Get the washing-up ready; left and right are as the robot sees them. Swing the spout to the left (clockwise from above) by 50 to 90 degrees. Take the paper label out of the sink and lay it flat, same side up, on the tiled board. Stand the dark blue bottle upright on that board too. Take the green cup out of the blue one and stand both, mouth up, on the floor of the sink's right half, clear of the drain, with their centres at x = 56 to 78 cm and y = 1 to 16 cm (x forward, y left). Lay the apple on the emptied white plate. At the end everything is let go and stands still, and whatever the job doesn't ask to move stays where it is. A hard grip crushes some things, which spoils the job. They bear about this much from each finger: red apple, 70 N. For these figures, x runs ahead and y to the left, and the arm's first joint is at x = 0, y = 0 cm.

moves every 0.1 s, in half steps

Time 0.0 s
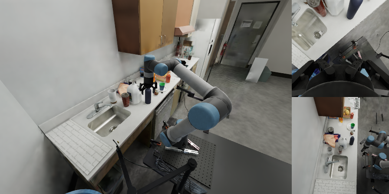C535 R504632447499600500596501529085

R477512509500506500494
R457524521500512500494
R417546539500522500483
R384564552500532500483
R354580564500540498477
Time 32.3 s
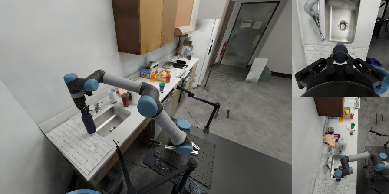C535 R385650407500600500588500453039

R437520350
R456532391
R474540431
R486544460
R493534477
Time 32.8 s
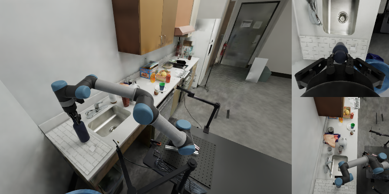C535 R377654389500600500588500453039

R498526486
R499516490500500500531
R501508492500500500531
R501502492500500500531
R501498492500500500531
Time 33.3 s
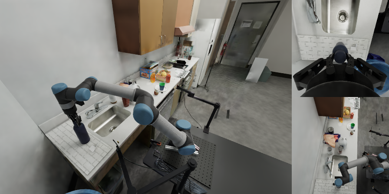C535 R376657389500600500588500453045

R501496494500500500525
R501496496500500500511
R502498498
hold
hold
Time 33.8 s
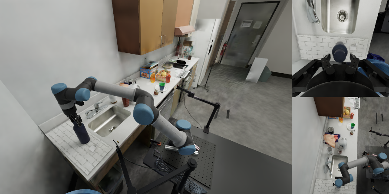C535 R376657388500600500588500453070

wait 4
R503474504
R505446507
R538432541503506495500
R569428573507512493500
R605450610510518488500
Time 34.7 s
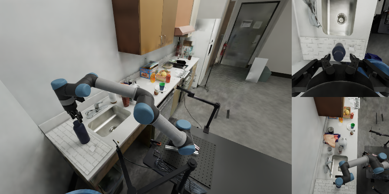C535 R380650391501600501587499451070

R633468636512524486500
R650486654514526484500
R661498662514528484500
R666504667514530484500
R669508669514530484500
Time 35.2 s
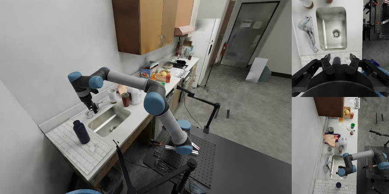C535 R402647413510599507580496440070

R671510669513530482500
R671510669513530482500
R671510669515530482505
R671510669516530484505
R669508669516530484506
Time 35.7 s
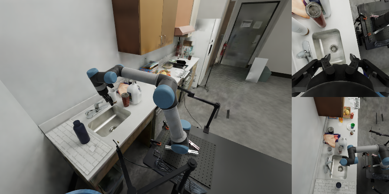C535 R428648438520597512569494428072

R669508669516530484506
R668508667514530484500
R670508667513530482500
R670508667513530482500
R670510667513530482500
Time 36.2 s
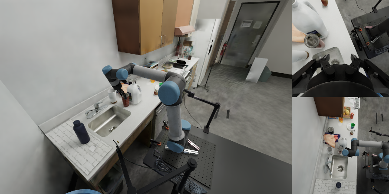C535 R453649463531594515557494418076

R670510667513530482500
R670508667514530484500
R671510669514530484500
R669510671516530484500
R665514674515530482500
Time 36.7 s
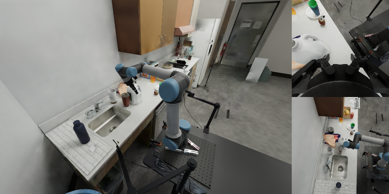C535 R475650485540590516544496410076

R662516676515530482500
R656522681513528482505
R651526684512526482505
R643534689510522482506
R640538692507518481506
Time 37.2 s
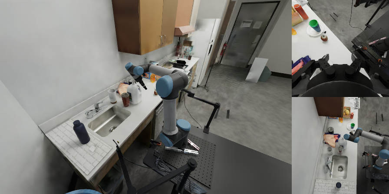C535 R500653514551584515529500404081

R632542697505516481500
R627546700505512481500
R619550705505512481500
R613554706503512481500
R608556708503512481500
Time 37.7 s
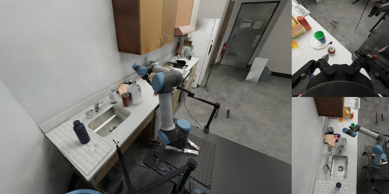C535 R518660544560579514523500403082

R606558709503510481500
R604562709503510481500
R604566709503510481500
R600576697504508485500
R594586684502508490500
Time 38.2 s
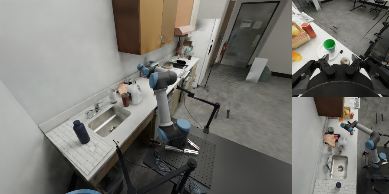C535 R532667571567573512518500402082

R579584650501504494500
R565580622
R545560582
R530540552
R519526530
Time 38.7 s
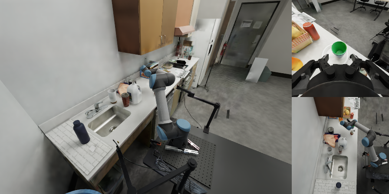C535 R541678590569571512516500401082

R511516517
R507510509
R502504502
hold
R497496496
